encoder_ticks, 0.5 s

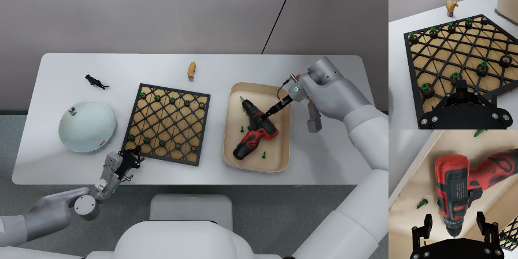R joints 102 45 -121 -62 -118 -60 -62, 475 -312 101, -10 30 -95, -54 78 31, 71. L joints -63 84 126 -126 -50 -28 30, 341 190 76, 82 -48 -31, -50 -86 0, 0. Camera 138 -9 909, 32 -1 -95, 0 -100 1
3206,2563,670,1340,710,1360,1340,71,1335,3002,3484,611,1483,1729,2385,0

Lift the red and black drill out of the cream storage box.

3168,2543,664,1347,780,1383,1413,71,1335,3002,3484,611,1483,1729,2385,0
